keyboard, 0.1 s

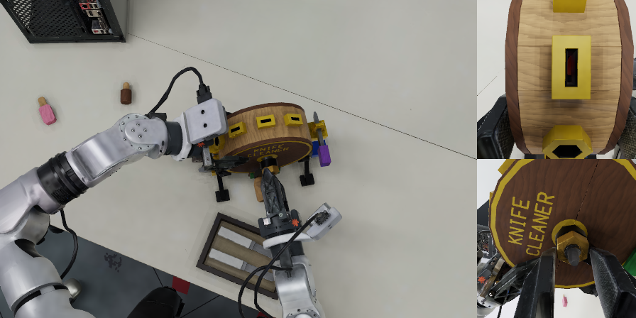R 50 811 229, -20 1 98, 27 96 5, 24. L 0 788 283, 84 51 17, 19 1 -98, 62. Camera 942, 0 95 30, 100 0 0

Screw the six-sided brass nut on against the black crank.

R> k1 j4 x24 L> x40
